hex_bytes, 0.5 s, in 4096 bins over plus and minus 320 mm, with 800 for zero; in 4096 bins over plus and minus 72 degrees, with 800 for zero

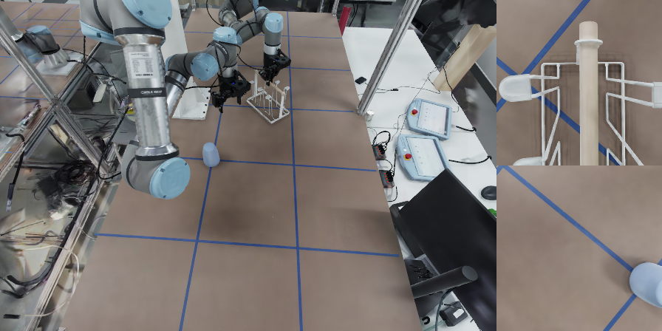R -72 744 829, 0 100 0, -81 0 -58, 87. L 114 829 1116, 1 100 0, -81 1 -59, 14. Camera 1006, 0 81 58, 100 -1 0

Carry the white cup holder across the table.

8008008008008008000008017F77FA7FD7FE80091E
